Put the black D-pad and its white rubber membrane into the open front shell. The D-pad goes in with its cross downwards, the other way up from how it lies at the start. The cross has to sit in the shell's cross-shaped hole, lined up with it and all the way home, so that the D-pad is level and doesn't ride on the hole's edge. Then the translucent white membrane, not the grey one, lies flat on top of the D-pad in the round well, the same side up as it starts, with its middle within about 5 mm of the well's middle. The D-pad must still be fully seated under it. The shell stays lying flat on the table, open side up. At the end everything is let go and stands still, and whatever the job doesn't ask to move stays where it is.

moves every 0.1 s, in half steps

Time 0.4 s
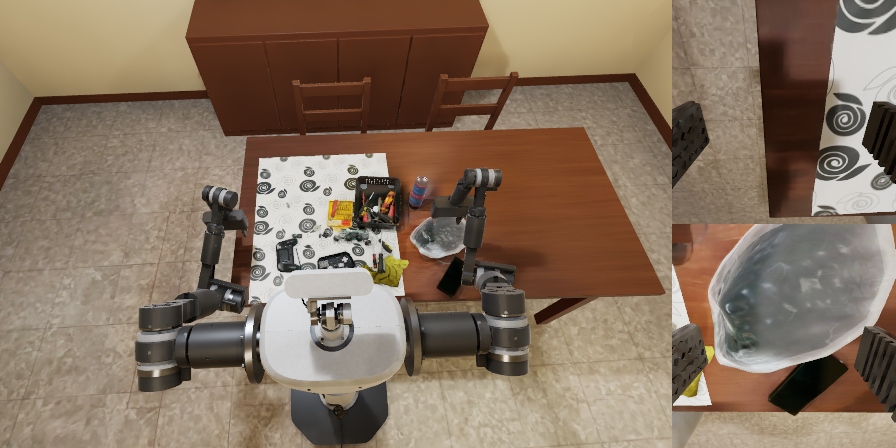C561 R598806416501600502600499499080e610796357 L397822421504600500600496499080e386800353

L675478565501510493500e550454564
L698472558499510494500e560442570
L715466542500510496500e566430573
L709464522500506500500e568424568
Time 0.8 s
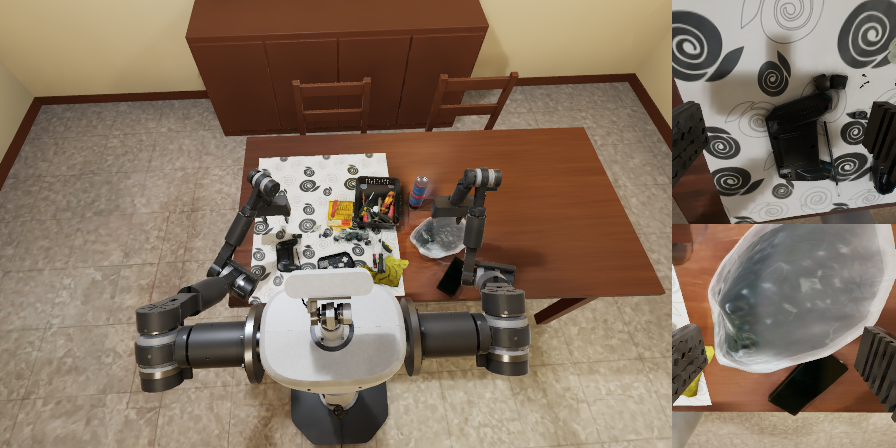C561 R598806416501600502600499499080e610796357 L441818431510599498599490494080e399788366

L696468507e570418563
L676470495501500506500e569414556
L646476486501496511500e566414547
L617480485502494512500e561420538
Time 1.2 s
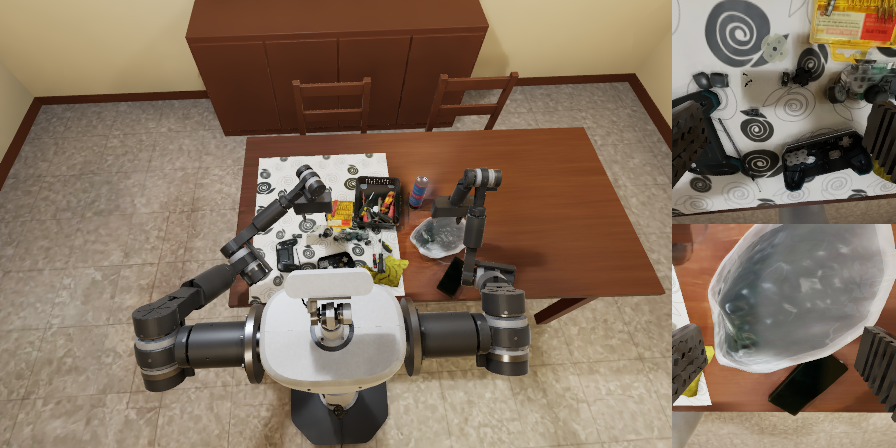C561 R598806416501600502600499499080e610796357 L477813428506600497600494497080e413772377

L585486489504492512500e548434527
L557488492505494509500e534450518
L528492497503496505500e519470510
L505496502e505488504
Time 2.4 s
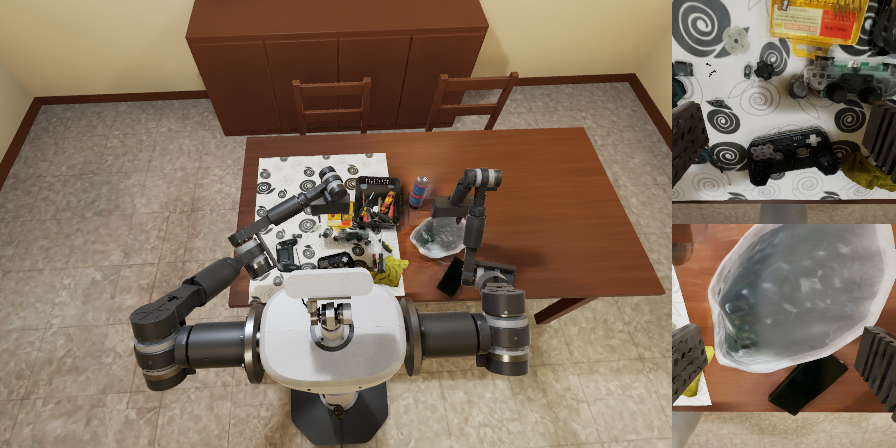C561 R598806416501600502600499499080e610796357 L489812426501600499600499500072e420763380

L498500501500500500460
L498500501500500500467
L500500500500500500485
L500500500500500500493
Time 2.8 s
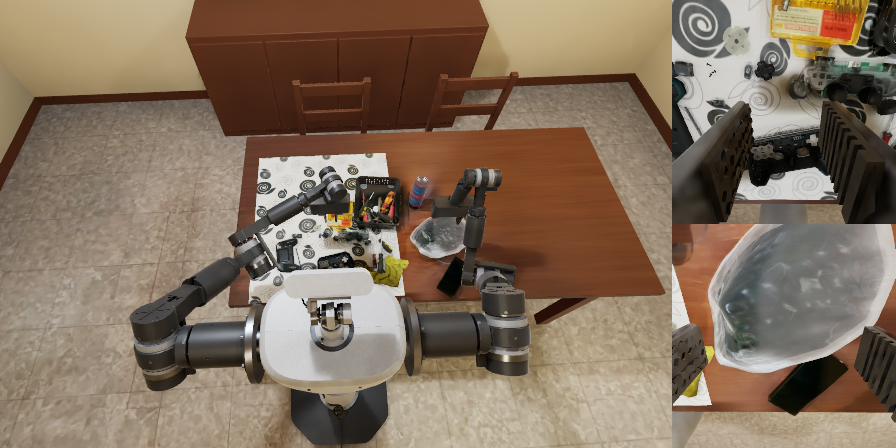C561 R598806416501600502600499499080e610796357 L489812426501600499600499501033e420763380

hold
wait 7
L500502500500502500500e500502500
L498508501503508501500e499504498
L496516502504516503500e500508496
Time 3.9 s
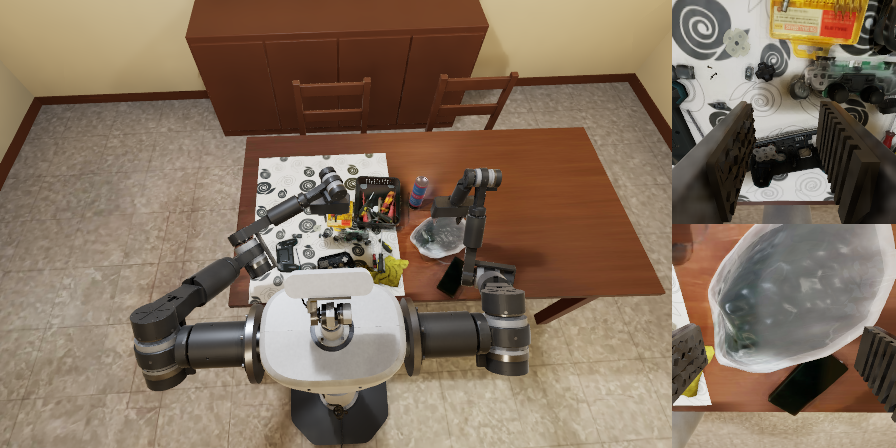C561 R598806416501600502600499499080e610796357 L489812427501600500600499496032e420763380

L496524502502524504500e501512493
L495530503502530504500e500516491
L492536502502536504500e497520490
L491542500503540505500e496522488
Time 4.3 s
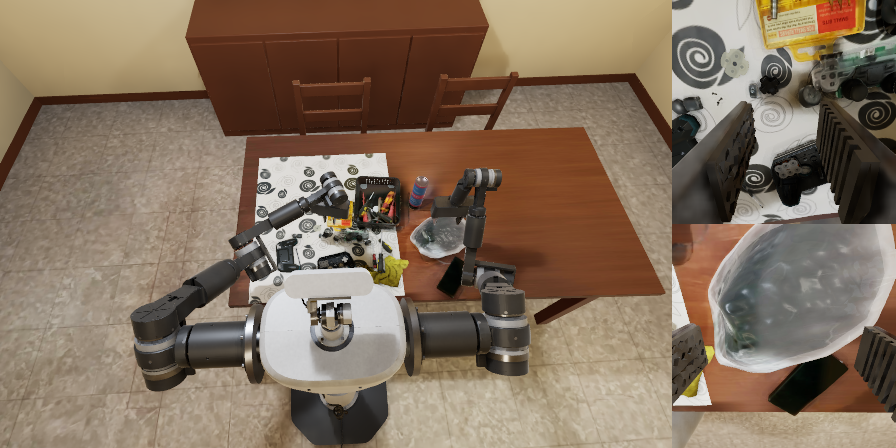C561 R598806416501600502600499499080e610796357 L488818428499600503596502471032e420766379

L490544498502544508500e498524488
L490546498502546508500e499526485
L490548498501548506500e496528484
L489548497502548508500e496526484
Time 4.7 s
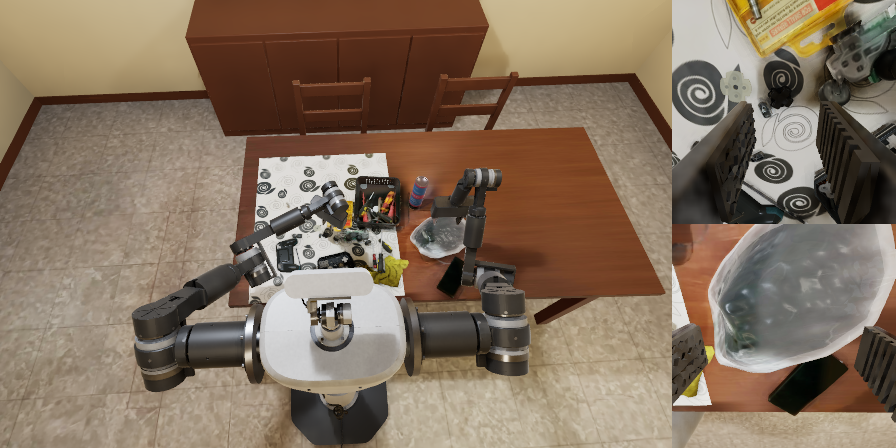C561 R598806416501600502600499499080e610796357 L486827428495600507579508439032e420771376

L489546497502546508500e497526486
L491544496500544509500e499524485
L491540496500542509500e501522486
L493538495499538507500e500520487
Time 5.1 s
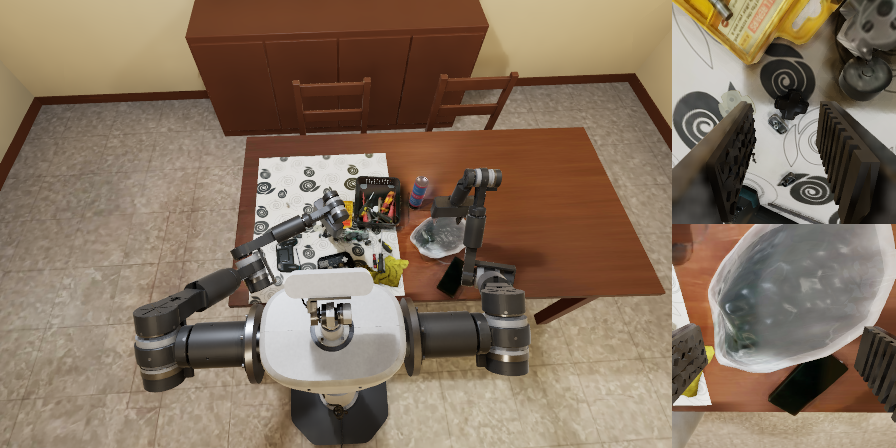C561 R598806416501600502600499499080e610796357 L484835428492599511553513417032e419776373

L494532494499532507500e499516489
L494526497499528507500e500514491
L495520496500520504500e500512491
L498512496499510503500e499508494
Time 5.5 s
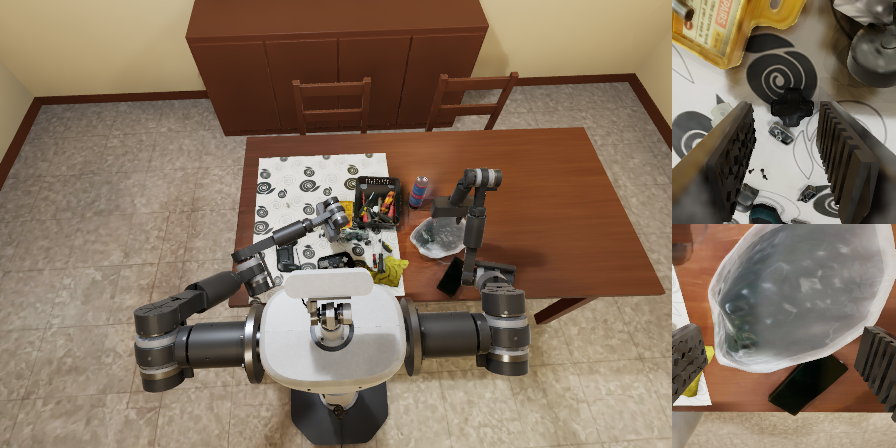C561 R598806416501600502600499499080e610796357 L483840428490599512537515408032e419778371

L499506498e499502498
hold
hold
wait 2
L500504500502502499500
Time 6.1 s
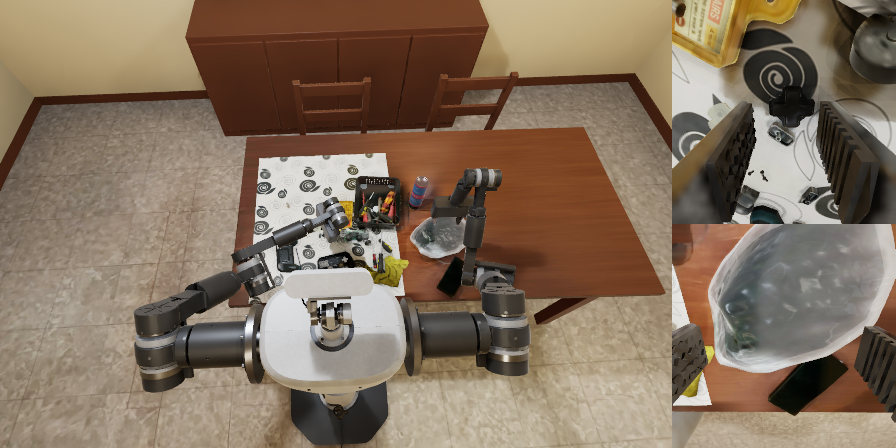C561 R598806416501600502600499499080e610796357 L482841428489599512536515408032e419779371

L500506500
L499508498503500496500
L500508500e502524478
L497508499502502499500e508524477
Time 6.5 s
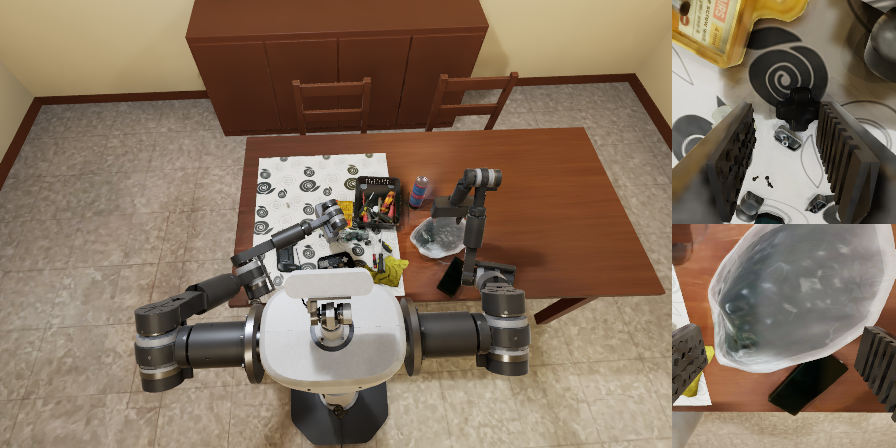C561 R598806416501600502600499499080e610796357 L482843429490598515535518408032e418781369

L503508494
L503506496
L500504500502500499500
L500504500
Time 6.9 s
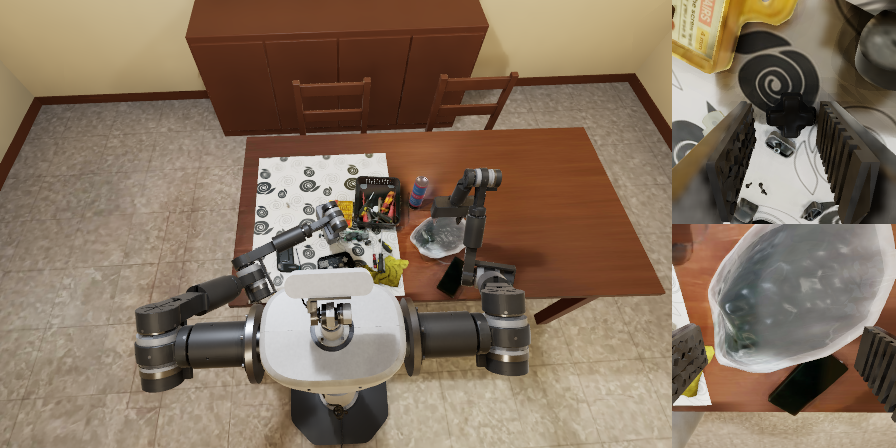C561 R598806416501600502600499499080e610796357 L483843428492598515535517408032e419783367

L499506498e504514486
L500506500502500499500e503516485
L503508496501500497500
L501506497
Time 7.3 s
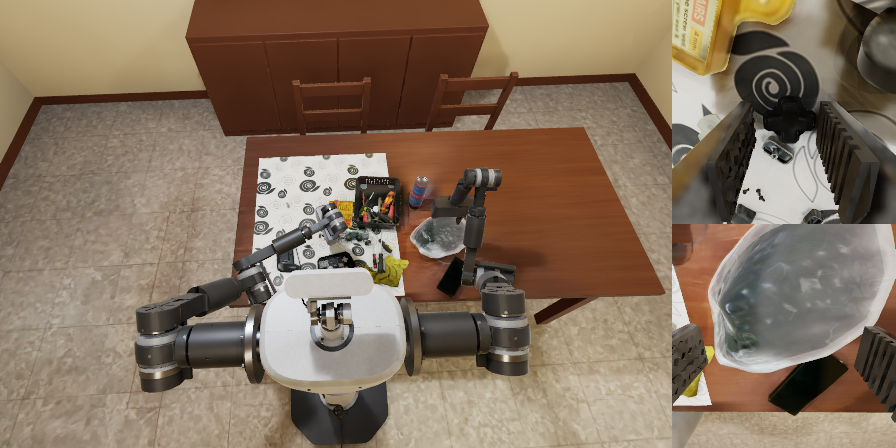C561 R598806416501600502600499499080e610796357 L483845428492598517535518408032e419785366

L500504500502502499500
L500504500
L499506498502500499500
hold
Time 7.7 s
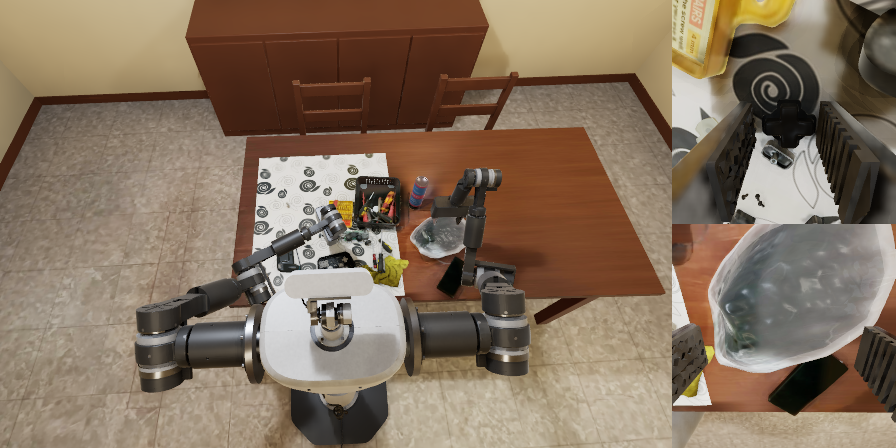C561 R598806416501600502600499499080e610796357 L483845428493598518535519408032e418786365

hold
hold
hold
L500500500500500500479
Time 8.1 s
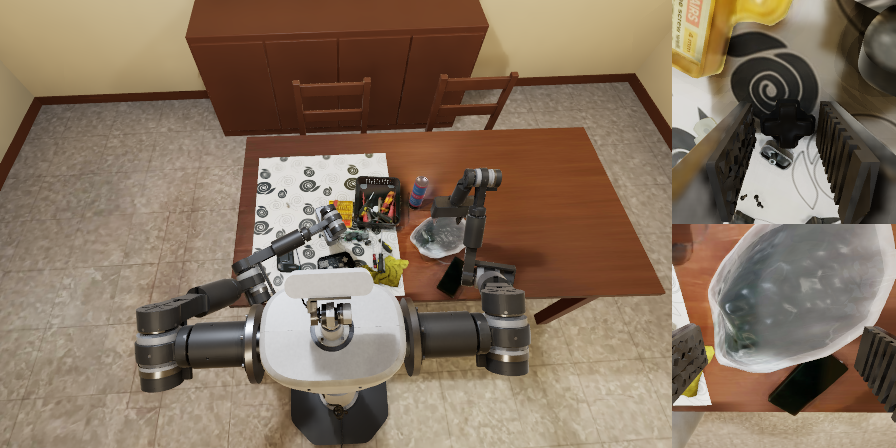C561 R598806416501600502600499499080e610796357 L483845428493598518535519408027e418786365

L500500500500500500479
L500500500500500500488
L500500500500500500488
L500500500500500500488
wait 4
L500488500
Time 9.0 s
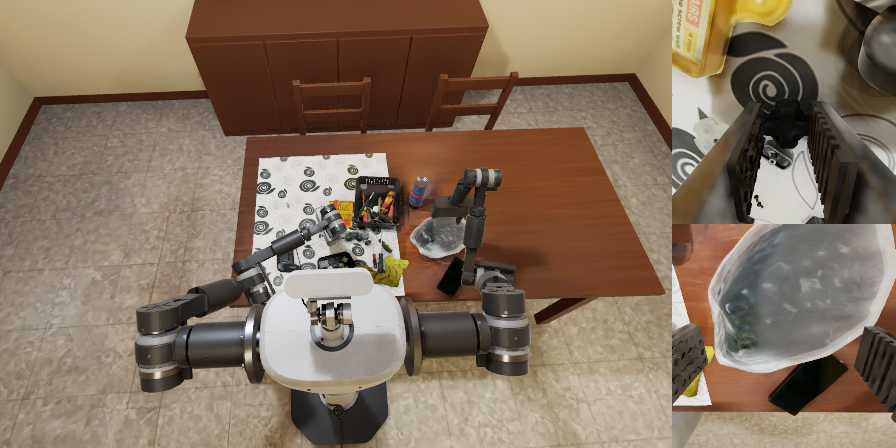C561 R598806416501600502600499499080e610796357 L483845428493598518535519408022e418786365

L500476500
L501472502
L501470502
L501470502
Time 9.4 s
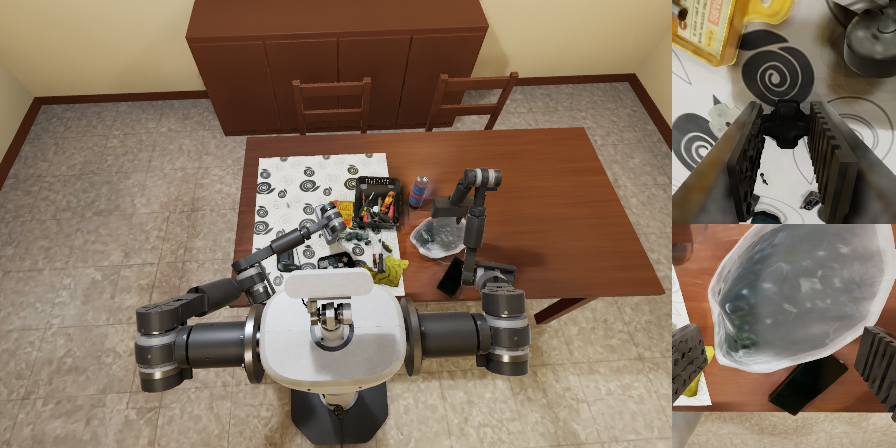C561 R598806416501600502600499499080e610796357 L482840427493598518534519408022e418786366

L501472502
L501476502
L501486502
L501496502
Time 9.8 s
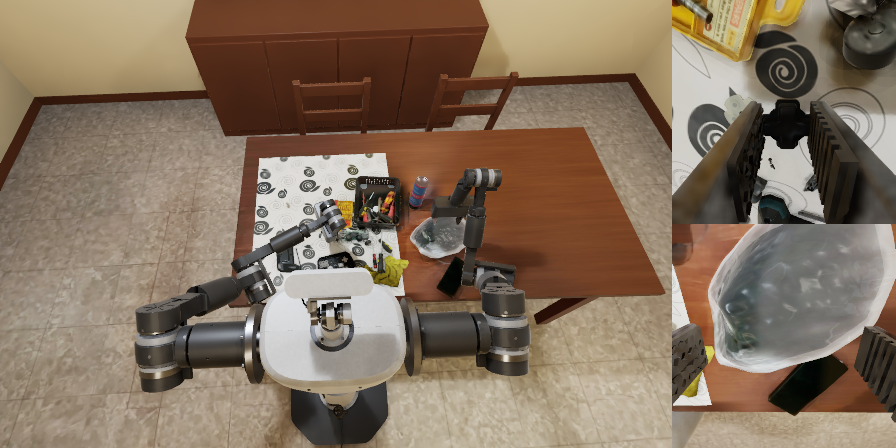C561 R598806416501600502600499499080e610796357 L482837427493598518534519408022e418785366

hold
hold
L507500492497498495490e498504496
L523504474488492482490e494514489
L544504451478484467490e493524479
